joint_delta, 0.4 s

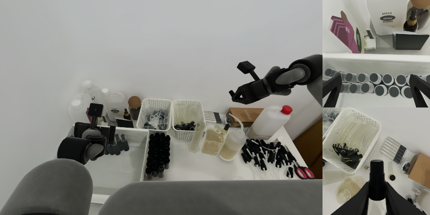R joints -6 55 6 -129 57 75 -9, 511 -247 271, 45 31 -84, 46 -89 -8, 21. L joints 35 32 17 -149 23 60 9, 433 294 176, 74 15 -66, 1 -98 -21, 89. Torso joints 709. Base. Camera 63 57 696, 69 -2 -73, -1 -100 1

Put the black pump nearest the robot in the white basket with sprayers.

R381347319625431458566497 B500500500
